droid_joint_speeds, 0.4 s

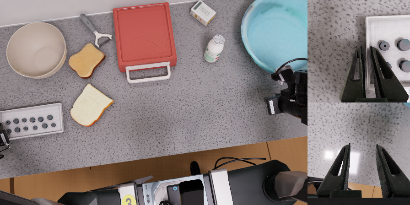R joints -5 81 -42 20 7 -12, 262 -332 127, 42 6 -91, 15 -99 0, 33. L joints 46 111 -39 -17 -30 37, 309 534 48, 65 1 -76, 0 -100 -1, 14. Camera 109 54 987, 22 -3 -98, -15 -99 0

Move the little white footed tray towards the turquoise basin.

[0.00, 0.00, 0.00, 0.00, 0.00, 0.00, 0.66, 0.00, 0.05, 0.04, -0.10, 0.00, 0.00, 0.85]
